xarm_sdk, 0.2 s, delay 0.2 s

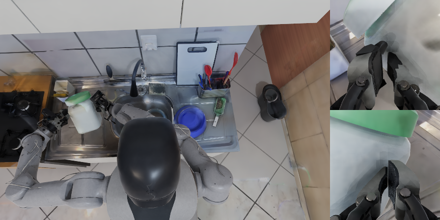R 466 355 144, 41 85 -33, 83 -50 -25, 0. L 419 504 144, 79 -57 -22, -59 -81 -6, 0. Camera 43 -48 1237, 31 -1 -95, -4 -100 0
right.set_servo_cartesian([466.5, 355.2, 143.6, -143.1, -65.7, 24.5])
right.set_gripper_position(0)
left.set_servo_cartesian([419.5, 503.6, 143.6, -165.0, -76.9, -50.9])
left.set_gripper_position(0)

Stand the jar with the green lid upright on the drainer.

right.set_servo_cartesian([441.0, 373.9, 160.8, -139.1, -66.3, 24.3])
left.set_servo_cartesian([417.3, 493.3, 152.5, -166.1, -78.5, -51.1])
